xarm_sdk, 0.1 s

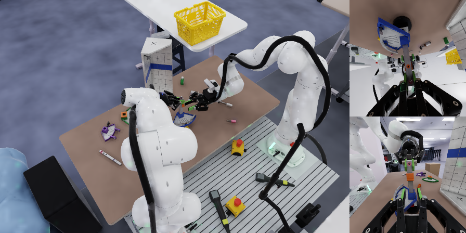R 421 -37 116, 16 99 -1, 99 -16 2, 40. L 427 13 189, -13 -85 -50, 99 -16 2, 19. Camera -274 578 1171, 50 -38 -78, -60 -80 0
right.set_servo_cartesian([421.2, -37.2, 116.2, 107.4, -88.6, 153.1])
right.set_gripper_position(391)
left.set_servo_cartesian([426.8, 13.3, 189.4, 177.3, 59.8, 78.3])
left.set_gripper_position(187)

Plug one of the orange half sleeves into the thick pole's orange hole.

right.set_servo_cartesian([420.5, -32.4, 116.0, 112.0, -88.6, 148.6])
right.set_gripper_position(395)
left.set_servo_cartesian([426.6, 13.3, 189.4, 177.4, 59.8, 78.3])
left.set_gripper_position(0)
